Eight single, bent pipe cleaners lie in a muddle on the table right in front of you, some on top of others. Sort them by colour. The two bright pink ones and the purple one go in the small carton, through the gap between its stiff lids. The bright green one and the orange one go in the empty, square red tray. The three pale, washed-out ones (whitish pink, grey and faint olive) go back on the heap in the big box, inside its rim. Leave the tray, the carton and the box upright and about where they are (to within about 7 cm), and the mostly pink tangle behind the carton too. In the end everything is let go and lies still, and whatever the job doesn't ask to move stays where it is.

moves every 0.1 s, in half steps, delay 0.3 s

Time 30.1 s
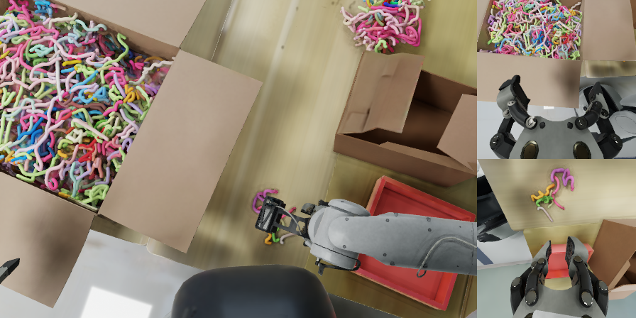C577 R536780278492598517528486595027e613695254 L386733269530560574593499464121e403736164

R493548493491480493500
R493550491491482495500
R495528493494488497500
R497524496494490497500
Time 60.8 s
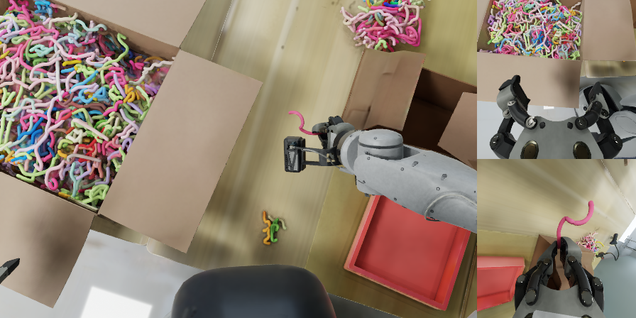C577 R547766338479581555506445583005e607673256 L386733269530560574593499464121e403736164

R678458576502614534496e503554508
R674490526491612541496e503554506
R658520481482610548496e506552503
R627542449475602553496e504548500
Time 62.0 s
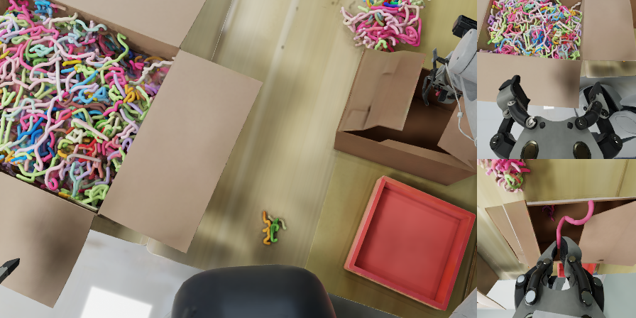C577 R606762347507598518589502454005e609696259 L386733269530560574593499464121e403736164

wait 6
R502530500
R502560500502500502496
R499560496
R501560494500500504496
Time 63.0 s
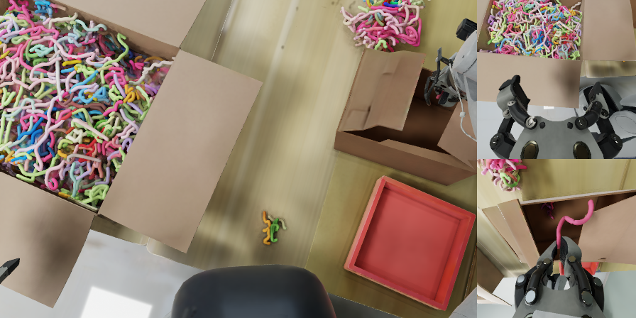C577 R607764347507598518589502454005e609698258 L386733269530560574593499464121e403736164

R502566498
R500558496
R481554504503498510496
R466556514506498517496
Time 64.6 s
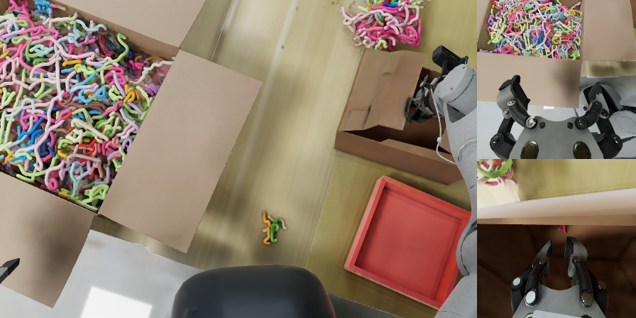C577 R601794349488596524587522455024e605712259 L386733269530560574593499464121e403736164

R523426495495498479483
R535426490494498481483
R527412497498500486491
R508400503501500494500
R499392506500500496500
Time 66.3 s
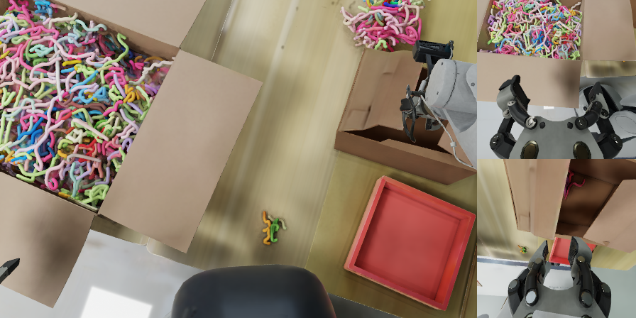C577 R587754329503599516599499489040e617687249 L386733269530560574593499464121e403736164

R454494462498476498500e503474490
R453494458498474498500
R454496462498476500500
R455498460498478500500
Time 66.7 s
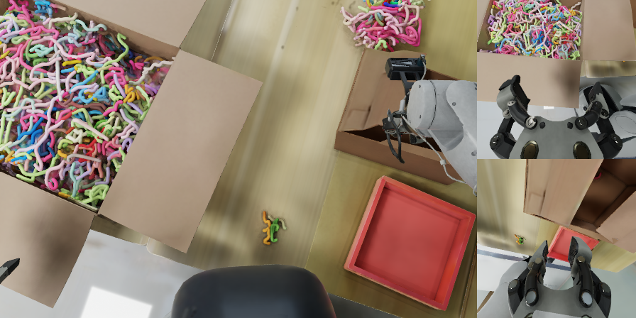C577 R577753321502599514600498506040e618685247 L386733269530560574593499464121e403736164

R449498455498474498500e498476498
R455496460498476498500e494470499
R454494462500476498500
R449496459500474498500
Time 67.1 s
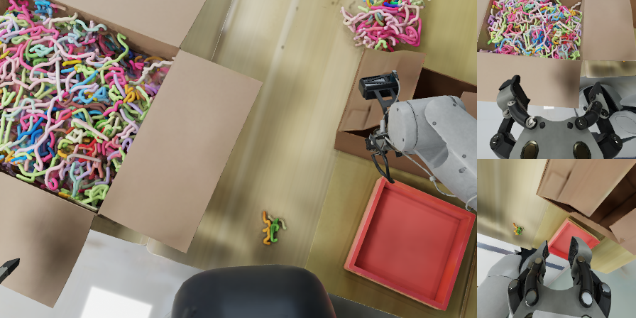C577 R567753312499599513597498523040e619683246 L386733269530560574593499464121e403736164

R452500462498476498500
R452500462498476498500
R447502457498474498500e484472512
R453502460498476498500e482468512
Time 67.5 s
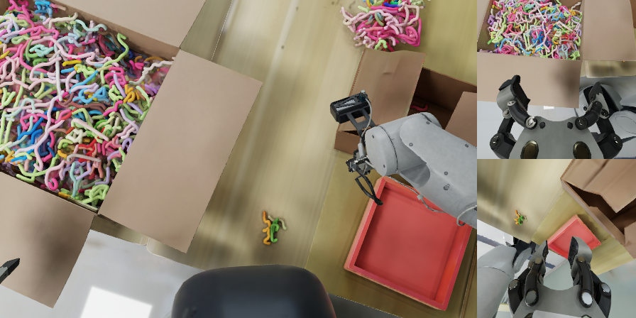C577 R558753304499599511592497539040e617679247 L386733269530560574593499464121e403736164

R456506462498476498500
R449512459498474498500
R455514460498476498500
R455520460498476498500
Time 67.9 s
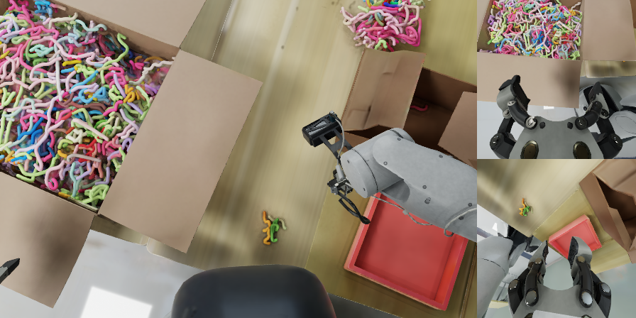C577 R549754296498599510584497554040e614676250 L386733269530560574593499464121e403736164

R451528458498474500500e471484527
R456526462498476500500e471484525
R464530465499476496500
R460540465499472496500
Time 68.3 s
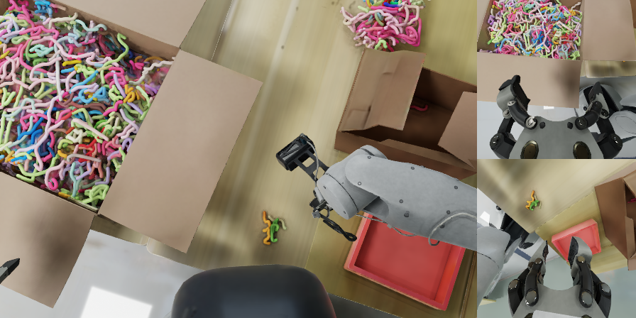C577 R539759287496600508574497568040e610675254 L386733269530560574593499464121e403736164

R466540464496476498500
R470546468496476498500
R469556472496472498500
R473552472496476498500
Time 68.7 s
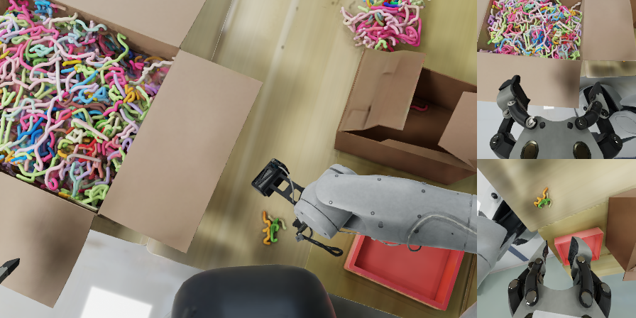C577 R532765281497600507561497579040e604674260 L386733269530560574593499464121e403736164

R479554477496478498500
R480564479496474498500
R484558482496478498500
R488560484496478498500
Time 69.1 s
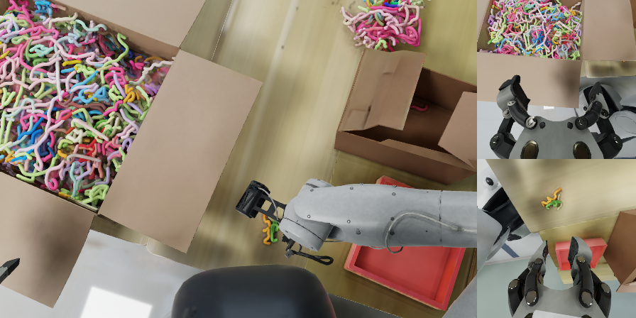C577 R526776277497600505546497589040e597678265 L386733269530560574593499464121e403736164

R491562489498476498500
R494558487496478498500
R497534492498488498500
R499528496498490498500
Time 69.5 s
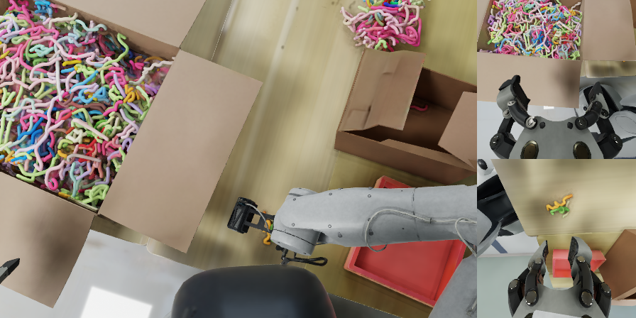C577 R524788274497600503530498595040e591683270 L386733269530560574593499464121e403736164

R498530498498488500500
R498530498500490500500
R500524498500492498500
R500520498498492498500
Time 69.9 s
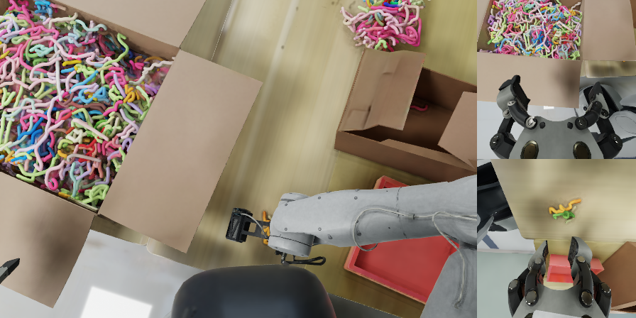C577 R523795273498600501521499598040e588686272 L386733269530560574593499464121e403736164

R498516500498494500500
R498514500500496500500
R500514500500494500500
R500516498
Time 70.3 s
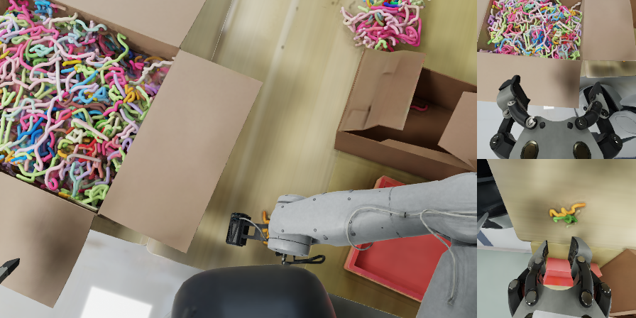C577 R523799273498600500516500599040e586688273 L386733269530560574593499464121e403736164

R500514498500496500500
R500508498
hold
hold
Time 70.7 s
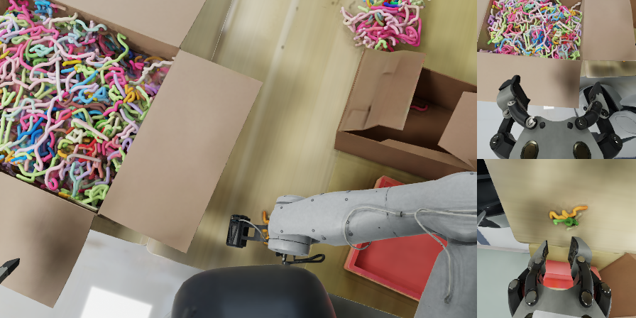C577 R523802273498600501513500599040e585690273 L386733269530560574593499464121e403736164

hold
R483512508500516500493
R468524516500532500493
R460528517498536500500
R462526515498536500500
R468522512500528500500
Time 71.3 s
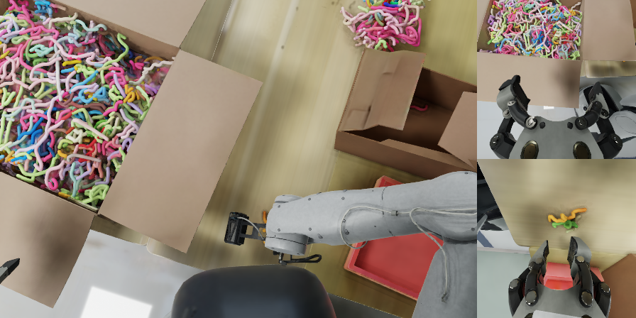C577 R520804275498600501525499597034e583693274 L386733269530560574593499464121e403736164

R473518509500520500500
R483516504500510500500
R494516501
R500516500
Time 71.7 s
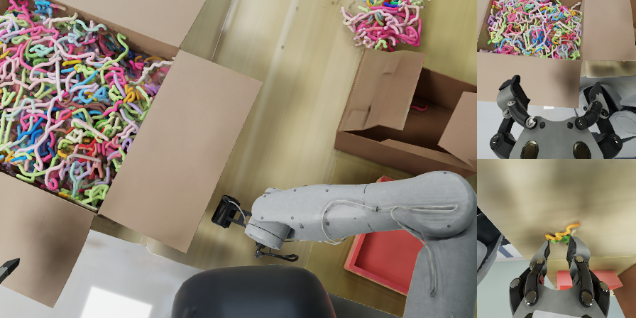C577 R514809277499600501545499590033e578699275 L386733269530560574593499464121e403736164

R500516500
R500510498500500500467
R500504498500500500467
R500500500500500500480
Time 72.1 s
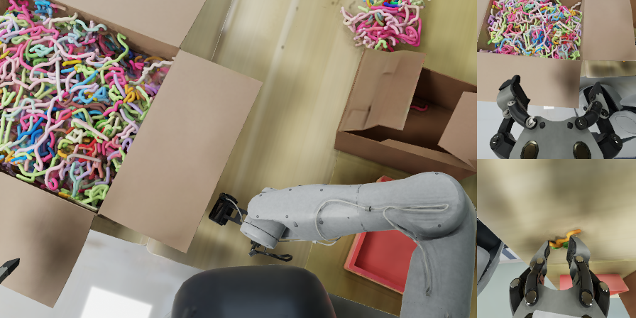C577 R513812278499600501546499589033e576702275 L386733269530560574593499464121e403736164

R500500500500500500488
R500500500500500500489
R500500500500500500489
R500482500
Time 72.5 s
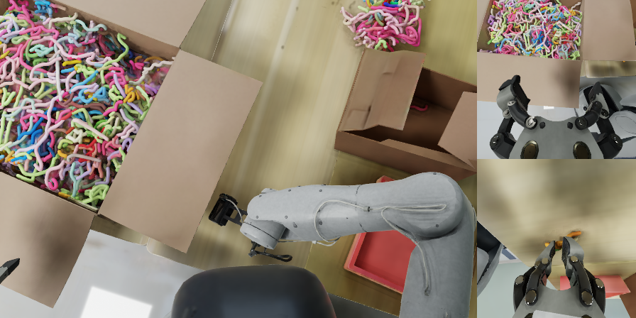C577 R513812278499600501545499589012e576702275 L386733269530560574593499464121e403736164

R500466500
R517460496
R536466488
R548464484
R548458484
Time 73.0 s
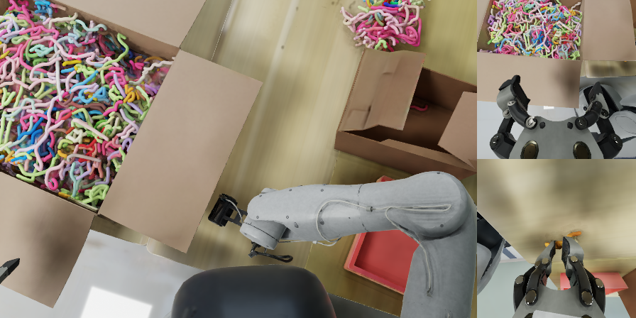C577 R514808277499600501545500589012e579699275 L386733269530560574593499464121e403736164

R529434494
R510414499
R497404508
R499402508e529456481
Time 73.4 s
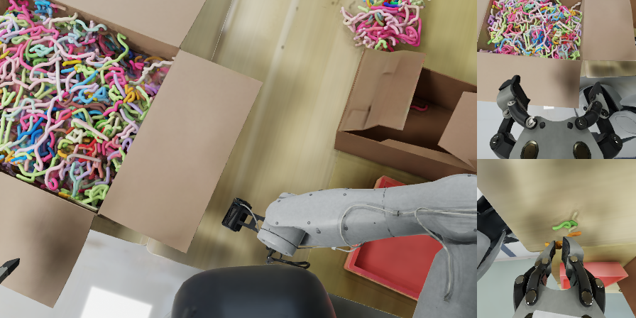C577 R522799273500600500545500589012e587692272 L386733269530560574593499464121e403736164

R499440506e522476487
R498478504
hold
hold
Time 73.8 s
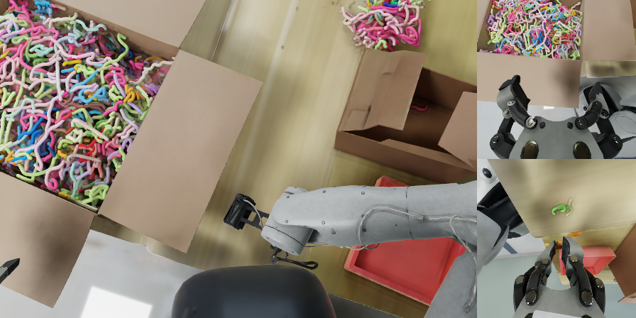C577 R522783274499600501545499589012e591685270 L386733269530560574593499464121e403736164

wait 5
R505500505e506500497
R524502517502502502490e524500487
R550504534e548500472
R579504544504504500490e568502456
R605506549506506501490e584506440
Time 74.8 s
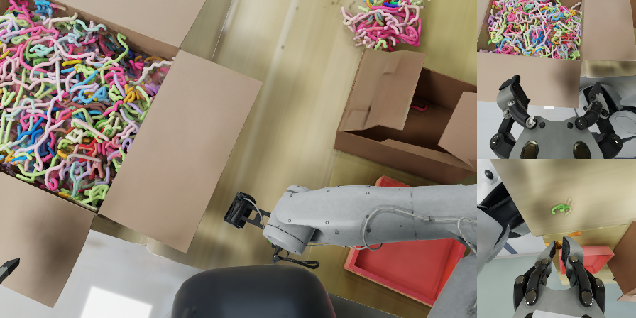C577 R524782275498600501545500589012e595684267 L386733269530560574593499464121e403736164

R624508542506506503490e594508421
R637512529504508502490e594514405
R643514514502508500490e590520392
R646518494502508500490e579526381
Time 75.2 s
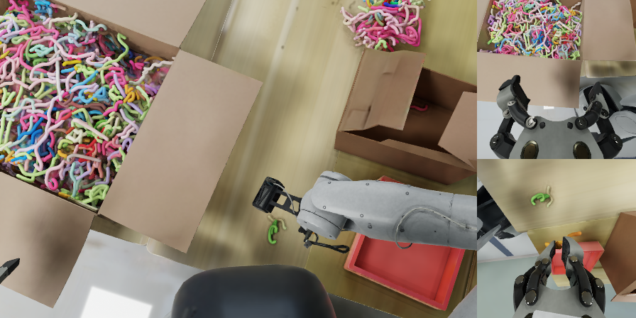C577 R543783284497600505546497589012e609686256 L386733269530560574593499464121e403736164

R638522475500508502490e568530375
R622526459498506502490e552534375
R605528451498506502500e537536384
R583528446496506503500e523534394
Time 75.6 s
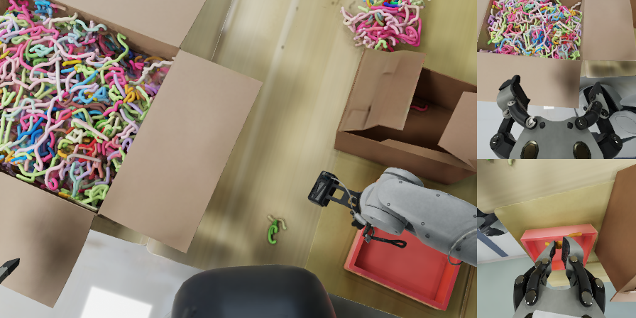C577 R571787284497600506547496588000e625690235 L386733269530560574593499464121e403736164

R563526449496504503500e513532413
R500500500500500500500
R500500500
R506502499
